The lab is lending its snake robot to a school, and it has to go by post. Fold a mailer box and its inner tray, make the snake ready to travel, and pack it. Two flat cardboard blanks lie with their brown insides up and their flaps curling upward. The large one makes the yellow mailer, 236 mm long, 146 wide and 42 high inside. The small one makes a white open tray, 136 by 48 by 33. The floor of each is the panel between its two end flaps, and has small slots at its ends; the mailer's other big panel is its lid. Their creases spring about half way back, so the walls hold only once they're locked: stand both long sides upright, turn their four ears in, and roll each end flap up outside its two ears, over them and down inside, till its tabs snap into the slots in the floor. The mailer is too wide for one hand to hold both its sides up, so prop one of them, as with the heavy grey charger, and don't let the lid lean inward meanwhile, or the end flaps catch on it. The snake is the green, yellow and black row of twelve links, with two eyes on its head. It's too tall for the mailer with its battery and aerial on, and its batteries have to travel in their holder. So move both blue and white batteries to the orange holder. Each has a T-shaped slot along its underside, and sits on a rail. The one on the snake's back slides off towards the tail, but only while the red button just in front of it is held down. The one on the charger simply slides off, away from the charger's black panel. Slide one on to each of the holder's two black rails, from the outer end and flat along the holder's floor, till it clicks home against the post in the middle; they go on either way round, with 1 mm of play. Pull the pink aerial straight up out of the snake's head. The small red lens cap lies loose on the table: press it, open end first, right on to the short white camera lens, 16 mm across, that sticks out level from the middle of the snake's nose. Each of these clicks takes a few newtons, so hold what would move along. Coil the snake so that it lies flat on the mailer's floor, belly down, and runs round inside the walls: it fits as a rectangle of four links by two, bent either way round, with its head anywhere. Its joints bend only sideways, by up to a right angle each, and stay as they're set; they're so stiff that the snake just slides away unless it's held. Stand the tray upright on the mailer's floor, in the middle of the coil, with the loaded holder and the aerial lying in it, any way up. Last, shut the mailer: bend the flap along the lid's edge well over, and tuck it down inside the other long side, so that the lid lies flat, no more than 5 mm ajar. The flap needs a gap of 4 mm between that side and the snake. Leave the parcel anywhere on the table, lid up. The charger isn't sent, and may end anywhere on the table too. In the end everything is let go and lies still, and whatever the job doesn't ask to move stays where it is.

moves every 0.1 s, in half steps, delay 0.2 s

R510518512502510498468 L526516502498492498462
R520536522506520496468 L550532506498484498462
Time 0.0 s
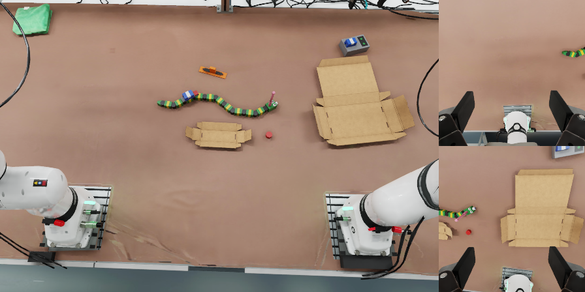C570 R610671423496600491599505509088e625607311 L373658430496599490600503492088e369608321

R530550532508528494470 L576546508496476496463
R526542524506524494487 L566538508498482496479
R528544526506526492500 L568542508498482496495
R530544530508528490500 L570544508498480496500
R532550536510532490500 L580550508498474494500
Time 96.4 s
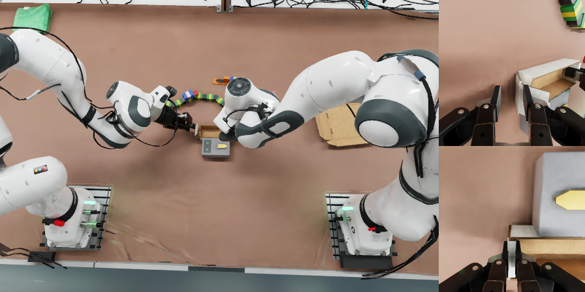C570 R516772363502600499400502503009e588624321 L472768369564577498577436500030e357643359

L526502472
L528504478504506504500
L528510478504504508500
L522510480502504508500
L518514480502502514500
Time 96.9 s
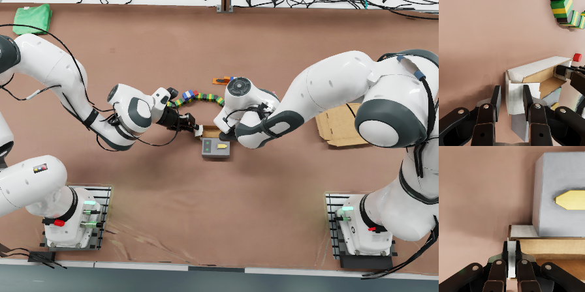C570 R516772363502600499400502503009e588624321 L476767367568573498573432500030e355650363

L512516482500502518500
L506514484500500520500
L504510486500500526500
L502506486502502532500
L502500488502502536500
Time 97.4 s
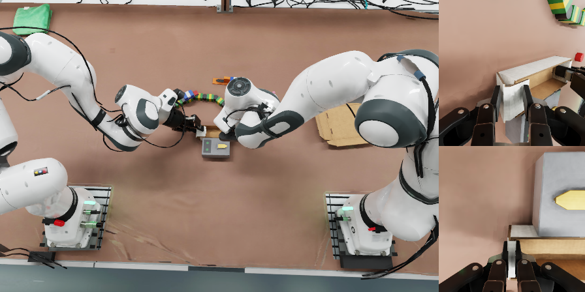C570 R516772363502600499400502503009e588624321 L480769366566575497575434499030e363649362

L500494490504502538500
L496488492506502530500
L492480496508500520500
L492478496506498512500
L490486494502498506500
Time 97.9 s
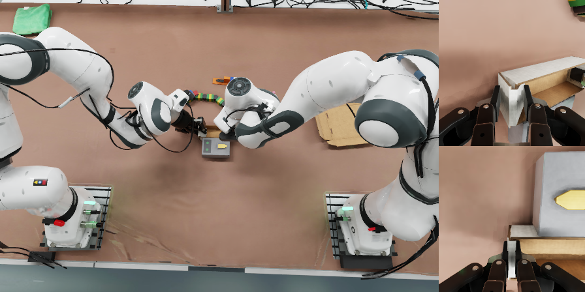C570 R517772363503600499400503503009e588624321 L482771365552585497585448498030e382634353

R496500496 L490490492
R498500496 L492490490
L492490492
L492490492
L494492492
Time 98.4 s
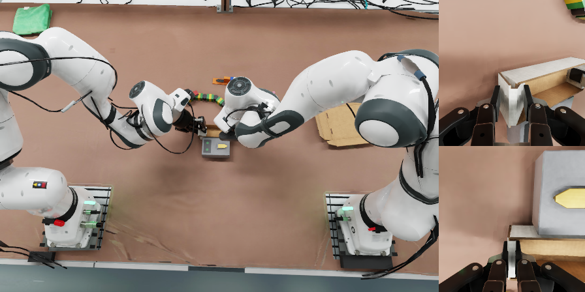C570 R516772363502600499400502503009e588624321 L482770366551586498586449499030e385631349

L496496494
L496500496
L498502496
L498504498
L498506498
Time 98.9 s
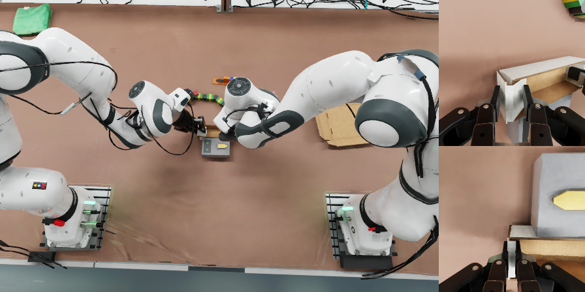C570 R516772363502600499400502503009e588624321 L481769365550587499587450497030e386628346

L498506498
L498506498
L500506498
L500506498
L500504500
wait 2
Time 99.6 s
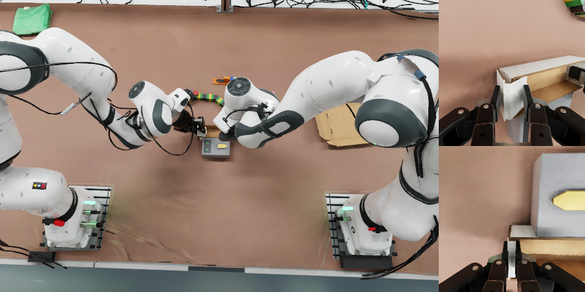C570 R516772363502600499400502503010e588624321 L481769365550587498587450498030e387628346

hold
L504500500498500508494
L506498500500500516494
L510494504502500524494
L512484508506500530500
L512476508508502536500
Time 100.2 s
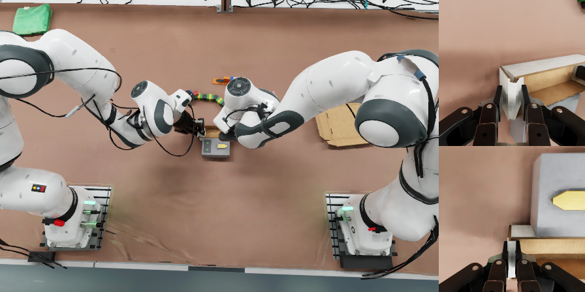C570 R516772363502600499400502503010e588624321 L481772363546589495589454499024e391627342

L512476510508502540500
L506486510508502540500
L502496512506502540500
L500504514506502536500
L500506516504502534500
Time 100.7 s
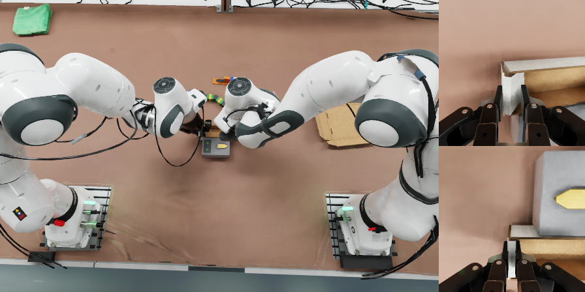C570 R517772363502600499400502503010e588624321 L481771362520598497598480498024e409620319

L500508518504502524500
L504512520504504514500
L504514520504504508500
L504514520504504504500
L504512518504504504500
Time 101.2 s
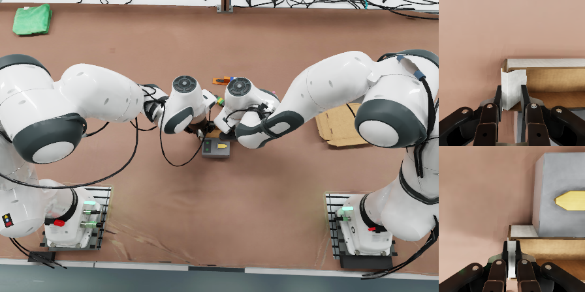C570 R516772363502600499400502503010e588624321 L481770362507600498600493499024e413620313

L504512518
L504510516
L502508512
L502506506
hold
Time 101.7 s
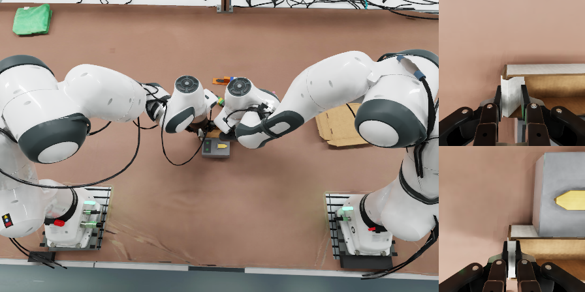C570 R516772363502600499400502503009e588624321 L481771364505600499600495497024e415621313

hold
L500496496
L500496496
L500496496
L500496496
L500496496
L500496496
L500496496
L500496496
L494498496500500508476
L488498498500500516476
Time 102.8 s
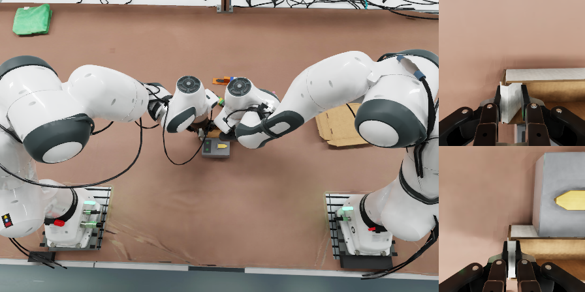C570 R516772363502600499400502503009e588624321 L481772365505600500600495497024e416622313

L490498498500500514476
L500498502500500508490
L502502502500500502490
L502504502500500500490
L502504502
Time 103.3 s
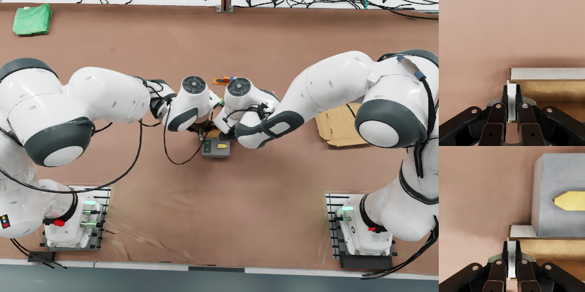C570 R516772363502600500400502503009e588624321 L480772364498600500600502497010e416622312

L502504502
L502504502
L502504502
L502504502
L502504502
L504504502
L504504502
L504504502
L504502502
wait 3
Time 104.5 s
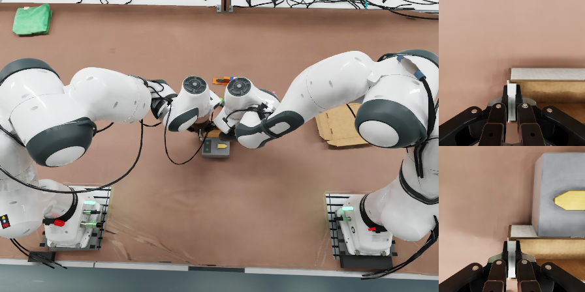C570 R516772363502600500400502503009e588624321 L480772364498600500600502497010e417623312

hold
L502498500500500500517
L502498500500500500517
L502498500500500500517
L500500500500500500508
L494474498
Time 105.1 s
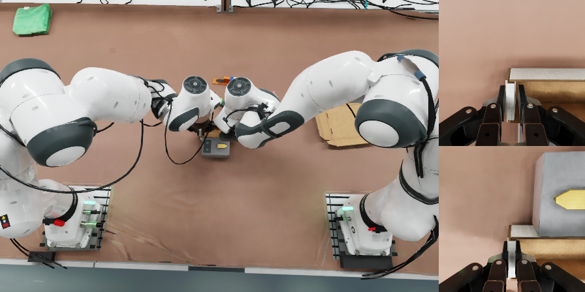C570 R516772363502600500400502503009e588624321 L481772365499600500600501497026e417623312

L494446498
L492432498498498500500
L488424500498496500500
L480434508496482496500
L474450516496468494500
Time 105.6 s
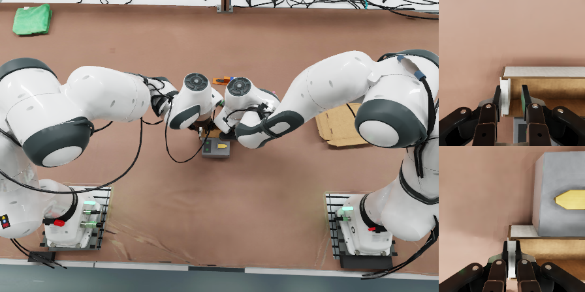C570 R516772363502600500400502503009e588624321 L482767365499600499600501497026e415621312

L470466522492458490500
L466476520490450488500
L464480520488448486500
L466478520490448486500
R500476500 L468476520490448484500
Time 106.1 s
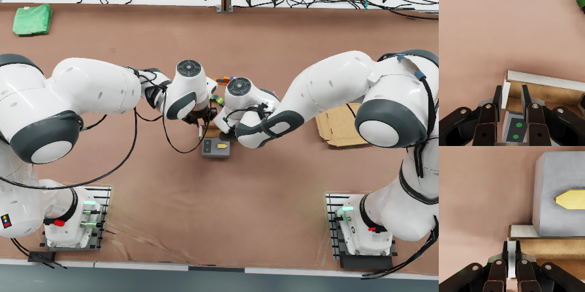C570 R516772363502600500400502503009e588624321 L481762370504600497598496519026e411619312

R500452502 L470476520490446484500
R510438510 L472476518490446482500
R522434518 L472476518492446482500
R540436532 L474478514492452484500
R552440540 L474480508492458486500
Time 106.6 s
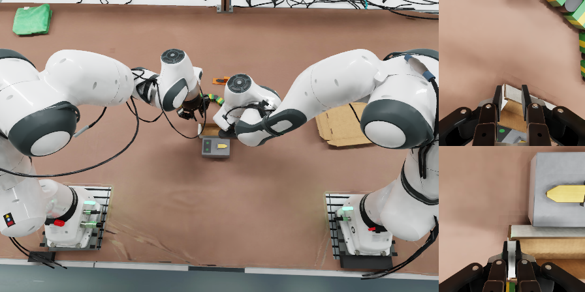C570 R516767364502600500400502503009e590622319 L478760378514599494586490551026e409618315

R562444546496502500490 L476480506494462488500
R552460530 L480482500496472490500
R552460528 L480482498496472490500
R552456528 L480482500494470490500
R554450534498502498490 L478480504494468490500
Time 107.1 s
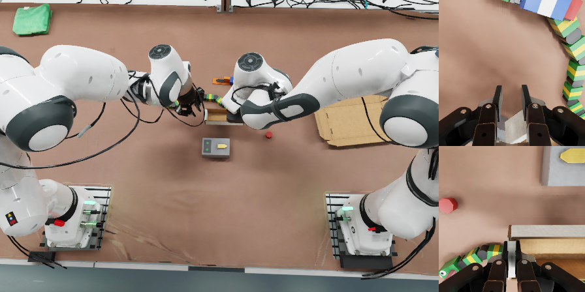C570 R524755375502600500400501504009e598616317 L476759382523597495569487571026e407618317

R546458526 L478482502496474490500
R546456530 L478482502496474490500
R548454532 L478482502496470490500
R554450540 L478480504496468490500
R544458534 L478480500496474492500
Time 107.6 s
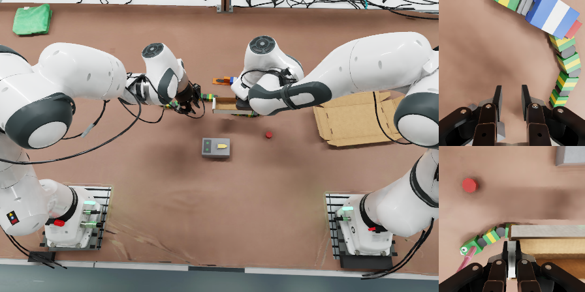C570 R532747383502600501400502505009e604613315 L475759386528596497556486582026e406618318

R544454538498502500490 L478480502496472490500
R544452542 L476480504494468488500
R544452546 L474482506494466488500
R550452552496504500490 L472482510494460488500
R552454556 L472480516494454486500
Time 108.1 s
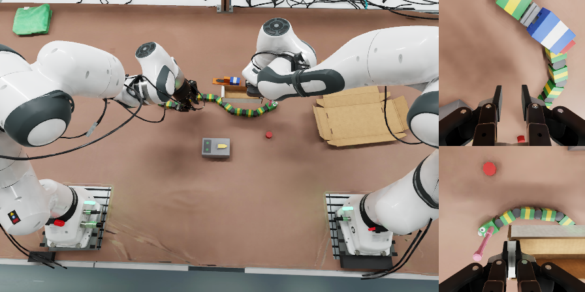C570 R540739390502600501400502505009e608611314 L475758389533595499541486590026e406618319

R556468562 L470480518492448486500
R558482564 L470480518492446486500
R558508566498502500490 L468480518492448486500
R556528566 L470482518492450486500
R540534552 L472484510494462490500
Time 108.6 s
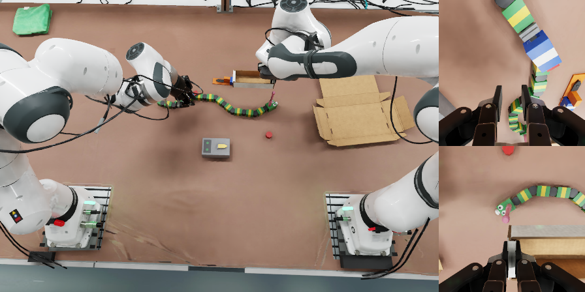C570 R553732403503600501400502507009e612610315 L472757395540591507508489599026e404618320

R536548556496502500490 L474484508494466490500
R534556564 L476486508496468492500
R538564572500502502490 L476486510496466490500
R530554564 L478486506496472492500
R534556564 L478488508496472492500
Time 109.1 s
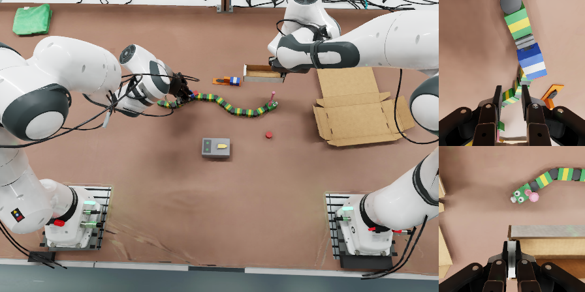C570 R562737411503600499400503509009e613613320 L470757399544589513485493599026e404618321

R536556566500502500490 L478488512496470492500
R542558572 L478488516496468492500
R534550562 L482490512498474494500
R536554566 L484496514498472492500
R538558568500502500490 L486502518496470492500
